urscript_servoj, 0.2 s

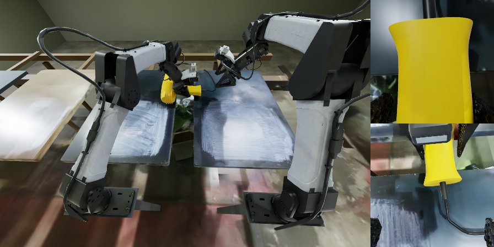R joints 5 133 123 -70 -41 -76, 474 -121 117, 7 67 -74, 100 -9 1, 94. L joints -20 151 139 -62 30 70, 502 12 25, 5 -54 -84, -99 5 -9, 69. Camera -19 4 453, 58 3 -81, 3 -100 -2
servoj([0.0951, 2.3172, 2.1522, -1.2282, -0.7144, -1.3348]) # right
rq_move(0) # right
servoj([-0.3459, 2.6370, 2.4203, -1.0788, 0.5170, 1.2228]) # left
rq_move(69) # left

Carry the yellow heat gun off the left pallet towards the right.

servoj([-0.3462, 2.6358, 2.4335, -1.0922, 0.5158, 1.2196]) # left
rq_move(132) # left
